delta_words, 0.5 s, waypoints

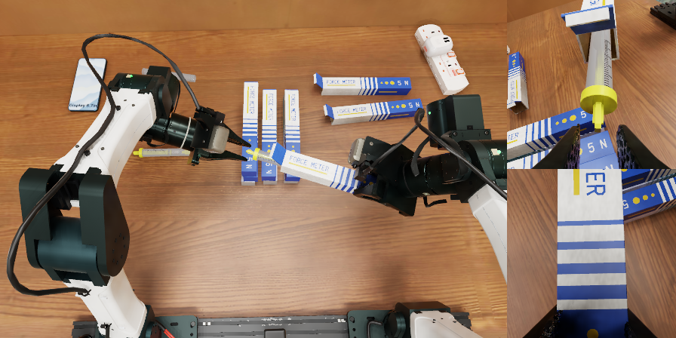R 188 610 186, -49 86 16, 31 0 95, 32. L -31 621 257, 91 37 -17, -26 20 -95, 23. Camera 801, -1 94 34, 100 1 0

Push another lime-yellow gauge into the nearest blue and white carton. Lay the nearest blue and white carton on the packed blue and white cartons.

R left 1 up 1 tipaway 0 close 2 L right 5 up 4 near 3 tipright 1 close 21
